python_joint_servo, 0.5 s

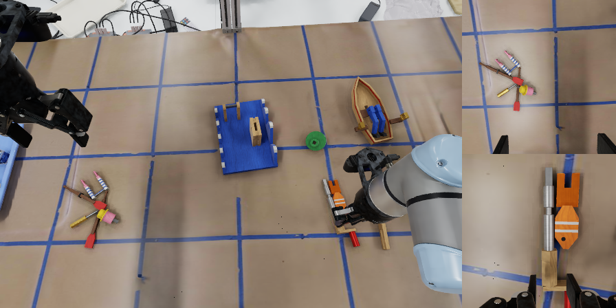R joints 82 -94 140 -131 -83 -16, 339 -252 49, -8 14 -99, 12 -98 -14, 34. L joints -88 -83 -96 -97 92 4, 422 270 334, -11 3 -99, -3 -100 -3, 88. Camera 226 -16 698, 41 4 -91, -2 -100 -5
right.servo_j([1.435, -1.648, 2.443, -2.295, -1.449, -0.273])
right.gripper.move(0.034)
left.servo_j([-1.528, -1.454, -1.668, -1.692, 1.612, 0.072])
left.gripper.move(0.088)

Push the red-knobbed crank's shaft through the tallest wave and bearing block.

right.servo_j([1.441, -1.555, 2.476, -2.410, -1.440, -0.266])
